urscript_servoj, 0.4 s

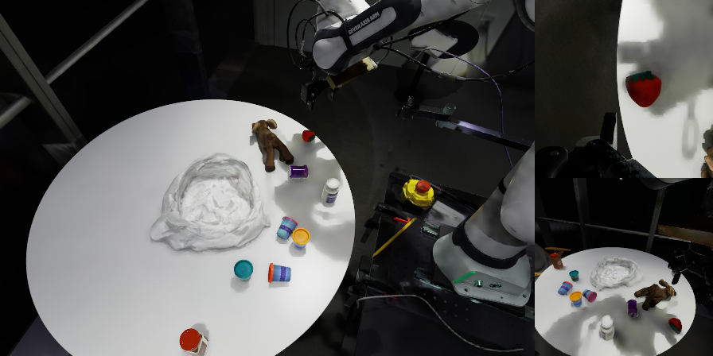R joints -18 10 -12 -126 0 139 5, 488 -280 213, 1 -5 -100, 56 83 -4, 76. Camera 327 497 860, 24 -55 -80, -92 -40 0
servoj([-0.3093, 0.1797, -0.2009, -2.1941, -0.0051, 2.4288, 0.0851])
rq_move(35)

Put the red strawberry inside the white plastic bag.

servoj([-0.3674, 0.4899, -0.1723, -2.0275, 0.1464, 2.5306, 0.0458])
rq_move(34)
